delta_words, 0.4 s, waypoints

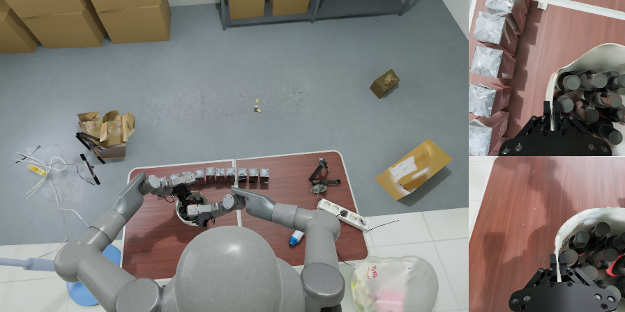R -209 1222 250, -75 65 -15, -19 1 98, 4. L -244 1218 380, 48 86 15, 29 0 -96, 4. Camera 1369, -2 90 43, 100 2 0

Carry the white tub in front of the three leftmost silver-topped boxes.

R left 79 down 2 away 3 cw 4 tipleft 1 close 4 L left 72 down 4 away 4 cw 2 tipleft 1 close 4
